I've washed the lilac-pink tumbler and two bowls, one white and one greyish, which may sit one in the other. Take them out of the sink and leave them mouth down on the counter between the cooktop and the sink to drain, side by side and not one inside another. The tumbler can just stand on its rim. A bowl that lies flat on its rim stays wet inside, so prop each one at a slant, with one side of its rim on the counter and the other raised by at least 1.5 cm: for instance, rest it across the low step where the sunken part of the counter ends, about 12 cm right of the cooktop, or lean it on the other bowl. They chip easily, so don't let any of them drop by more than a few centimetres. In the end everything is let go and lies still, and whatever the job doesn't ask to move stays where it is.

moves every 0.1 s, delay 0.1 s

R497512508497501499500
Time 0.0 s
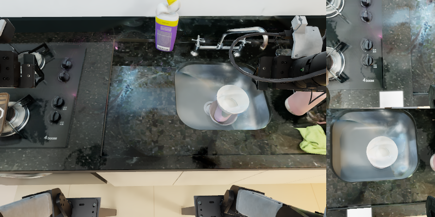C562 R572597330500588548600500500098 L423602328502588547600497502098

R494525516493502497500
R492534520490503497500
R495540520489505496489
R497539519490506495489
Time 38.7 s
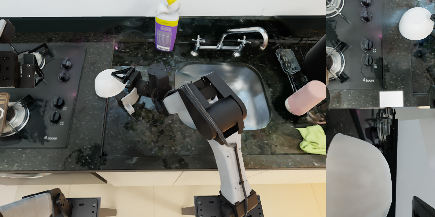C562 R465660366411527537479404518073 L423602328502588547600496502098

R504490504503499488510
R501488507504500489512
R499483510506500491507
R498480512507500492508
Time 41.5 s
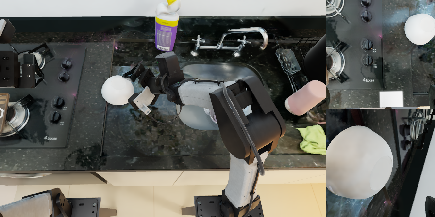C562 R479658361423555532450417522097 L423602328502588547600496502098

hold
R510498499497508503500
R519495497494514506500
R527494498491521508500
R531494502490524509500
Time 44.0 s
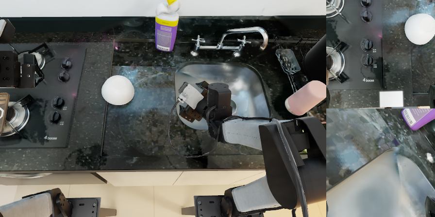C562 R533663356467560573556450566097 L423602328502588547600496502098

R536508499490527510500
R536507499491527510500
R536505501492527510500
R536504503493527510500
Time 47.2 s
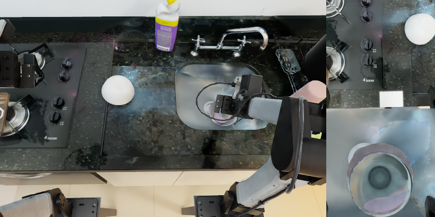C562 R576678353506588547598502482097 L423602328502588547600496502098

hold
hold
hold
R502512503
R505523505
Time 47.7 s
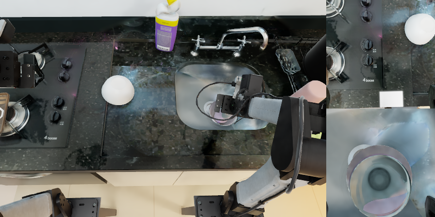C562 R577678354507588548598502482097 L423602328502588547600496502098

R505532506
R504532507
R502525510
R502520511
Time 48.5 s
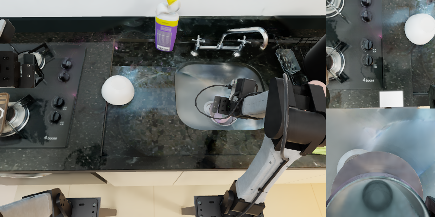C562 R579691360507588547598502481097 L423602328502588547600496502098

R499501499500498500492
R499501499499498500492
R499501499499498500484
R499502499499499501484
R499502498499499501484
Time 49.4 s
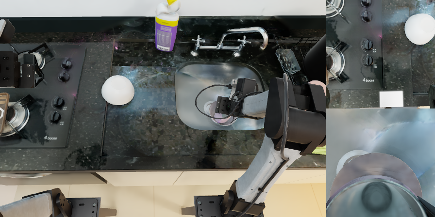C562 R579691360507588547598501482074 L423602328502588547600496502098

R499501498500500500492
R499501498
R499496498
R499492498
R499478498
R499463500
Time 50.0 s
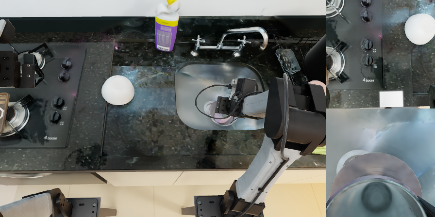C562 R579691359507588546598501482074 L423602328502588547600496502098

R501450505503500499490
R503439516508500498490
R504448522511500498490
R504461522511500498490
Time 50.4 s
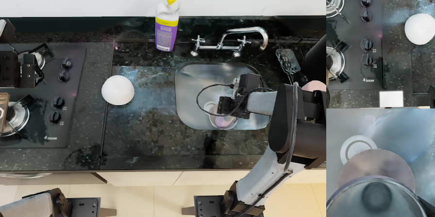C562 R578683355506592539598501482074 L423602328502588547600496502098

R503476515508500498490
R502480512506500499490
R502480512507500499490
R502480513507500499490
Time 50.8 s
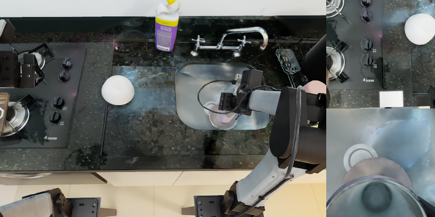C562 R578680356506591541598501482074 L423602328502588547600496502098

R502481512507500499490
R502485510505500499490
R501492506503500499490
R500498503
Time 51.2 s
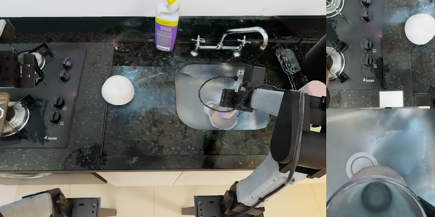C562 R579675359507589546598501482074 L423602328502588547600496502098

hold
hold
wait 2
R490489500501499508490 L510505504500500492500
R480478500502499516490 L519509509500500484500
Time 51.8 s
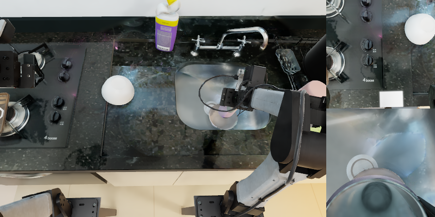C562 R579675359507588547598502482074 L423602328503588547600496502098

R480477502503498515490 L518509508499500485500
R475474507505499518490 L522513509498500481500
R469475504503499522490 L526515511498500478500
R473483501501499519490 L522513509498499481500
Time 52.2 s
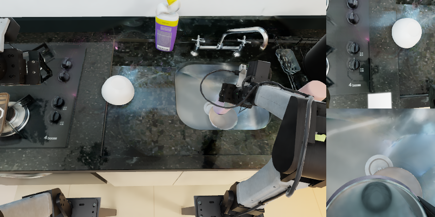C562 R573668360494587548598516484074 L428604330515586548598483501098

R468479503503499521490 L524513509498499479500
R463476503503498523490 L527513510498499477500
R469481501502498520490 L523511507498500480500
R465478503502498522490 L526512507497500479500
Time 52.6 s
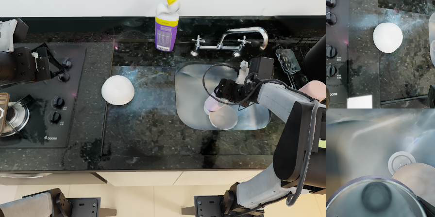C562 R566662360478584550593533485074 L434607334530582549594465501098

R459476502502497524490 L528512510498500476500
R464480501501497521490 L523511507497500480500
R461477501501496523490 L526511506496500478500
R458475501501496525490 L529511508497501476500
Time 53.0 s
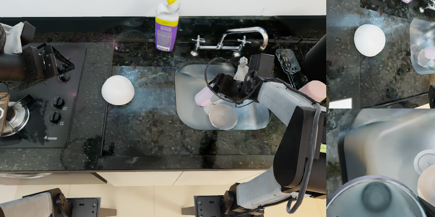C562 R557656361463577551586550487074 L440610338544574550586448502098

R463479499501497521490 L525511505496501480500
R460476500502496523490 L529511503495502478500
R458475499501496525490 L531511506497502476500
R464483496499496522490 L527510503496502479500
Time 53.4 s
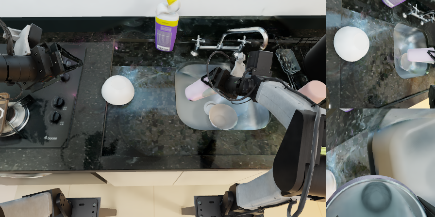C562 R548649362449567553575565491074 L446613342557564552575434500098

R460483493498496524490 L528510501494502478500
R458482492498496526490 L530509505495501476500
R463489488496496522490 L526510501494502479500
R461490485493495524490 L527512499491502477500
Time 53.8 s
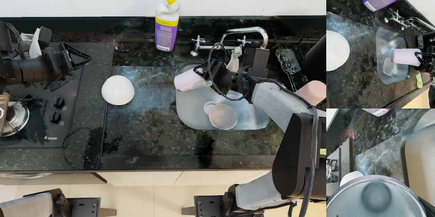C562 R539641365436553556562579497074 L453616346568551553561421498098

R459489487494495526490 L529511503493502476500
R465492487493495522490 L525512499492502480500
R463494484491494523490 L526515497489502478500
R461492486492494525490 L528514502491502476500
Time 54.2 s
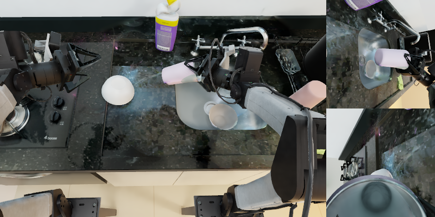C562 R529635365425537555545589501074 L460617350576535554545411495098

R467496486491494521490 L524515498489503479500
R468502485487494521490 L523520495483503479500
R470506487487495519490 L522517498487503480500
R469507490488495519490 L522516499487503481500
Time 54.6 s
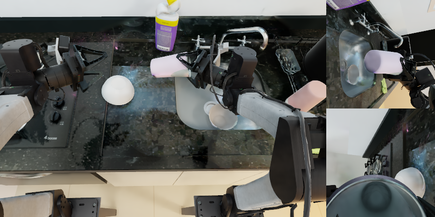C562 R519625364417518553526596509074 L466618353582518554528404490098

R478519490484496514490 L516518496484503485500
R484524492483497511490 L513517496485502487500
R486521493486497510490 L512513497489502489500
R484518495489497509490 L513514498490502490500
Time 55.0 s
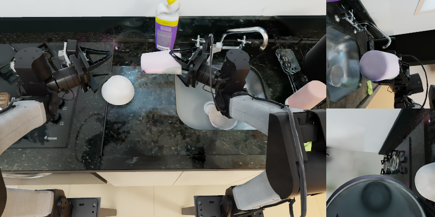C562 R513621363414507550512599508074 L471620354585507553513401493098

R485520495488497508490 L511515498490502491500
R488522495488498506490 L510514498491501493500
R490522496489499506490 L508513499491501494500
R490521497490499505490 L508512499493501494500
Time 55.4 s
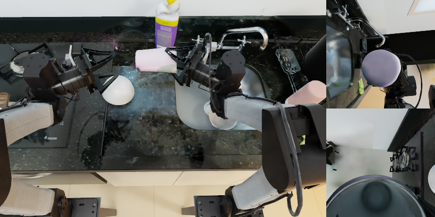C562 R509619363412501548504600507074 L473621355586502551505400495098

R490522498490499505490 L508512500494500494500
R492523498490500504490 L507513499493500495500
R495524499490500502490 L505512499493500497500
R497525499490501501490 L503509499494500498500
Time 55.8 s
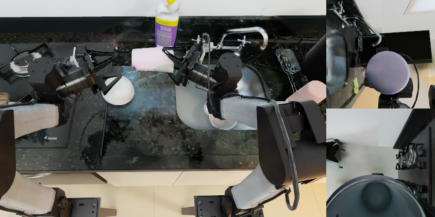C562 R506618362411496545499600507074 L475622355587498550499400497098

R498525500491501500490 L502508499496500499500
R499525500491501500490 L502508499497500500500
R499525500492501500490 L502507499
R499525500492501500490 L502506499
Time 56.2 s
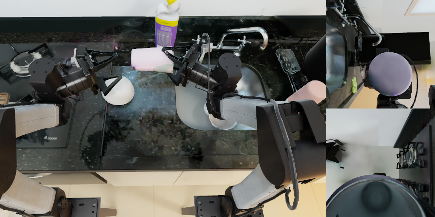C562 R506619362411496545498600505074 L475623355587498550498400499098

R499521500493501500490 L502505499
R499511500496501500490 L501504500
R500503500
hold
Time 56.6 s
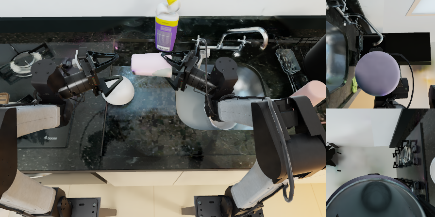C562 R506624362411499546498600499074 L476624355587499550498400500098

hold
hold
hold
hold
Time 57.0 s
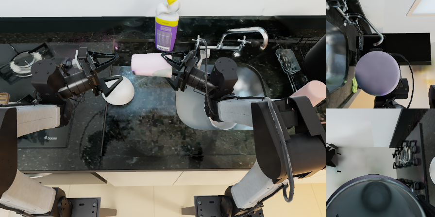C562 R506624362411499546498600498074 L476624355586499550498400501098

L513500503
L525501506
L521500507
L518495511502497500500
L517489514504497500500
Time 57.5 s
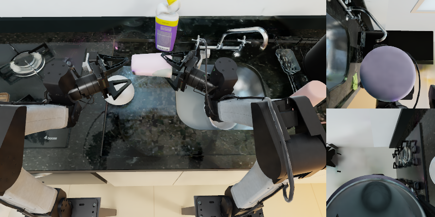C562 R506624362411499546498600498074 L483628354587501548499400504098

L515488512504498499500
L513488512504498499500
L512488512504498499500
L514486512505498499500
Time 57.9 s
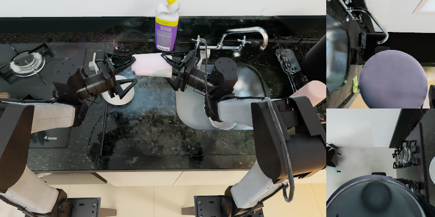C562 R506624362411499546498600498074 L488628356587501549499400505098

L509486510504498499500
L507487510504498499500
L507487510504499499500
L509487509504499499500
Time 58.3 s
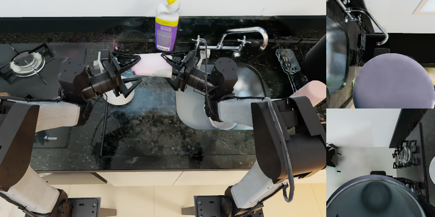C562 R506624362411499546498600498074 L491628357587501550499400504098

L509488509504499499500
L509488509504499499500
L507488509503499499500
L505487508504499499500
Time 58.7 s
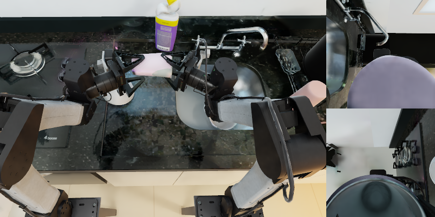C562 R506624362411499546498600498074 L494628358586501550499400504098

L503487507504500499500
L502487507504500499500
L501487507504500499500
L501487506504500499500
L501488506504500499500
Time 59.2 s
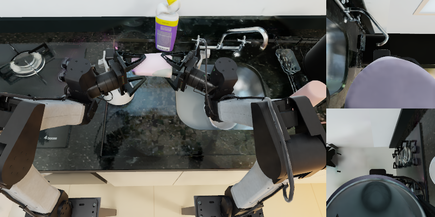C562 R506624362411499546498600498074 L494628358586501551499400504098

L501490505503500499500
L500494503
L500497501
hold
